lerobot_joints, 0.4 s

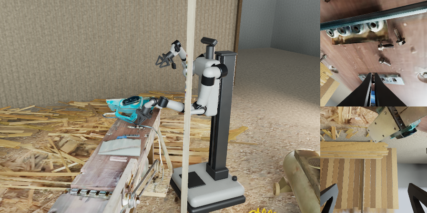R joints 40 70 119 -142 15 -69 -81, 282 -252 372, 80 0 -60, -1 100 -2, 89. L joints 6 -11 -2 -116 -101 -50 -87, 539 81 55, 44 -6 -90, -62 70 -35, 4. Camera 982 1775 818, -31 -89 -34, -94 33 0
{"right_j1.pos": 40.2, "right_j2.pos": 70.3, "right_j3.pos": 118.9, "right_j4.pos": -142.0, "right_j5.pos": 15.1, "right_j6.pos": -69.4, "right_j7.pos": -80.6, "right_grip.pos": 99, "left_j1.pos": 5.7, "left_j2.pos": -11.4, "left_j3.pos": -2.3, "left_j4.pos": -115.9, "left_j5.pos": -100.6, "left_j6.pos": -49.9, "left_j7.pos": -86.7, "left_grip.pos": 5}

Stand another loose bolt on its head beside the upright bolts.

{"right_j1.pos": 40.2, "right_j2.pos": 70.3, "right_j3.pos": 118.9, "right_j4.pos": -142.0, "right_j5.pos": 15.1, "right_j6.pos": -69.4, "right_j7.pos": -80.6, "right_grip.pos": 99, "left_j1.pos": 6.3, "left_j2.pos": -19.7, "left_j3.pos": 2.1, "left_j4.pos": -111.9, "left_j5.pos": -96.0, "left_j6.pos": -42.5, "left_j7.pos": -84.9, "left_grip.pos": 0}
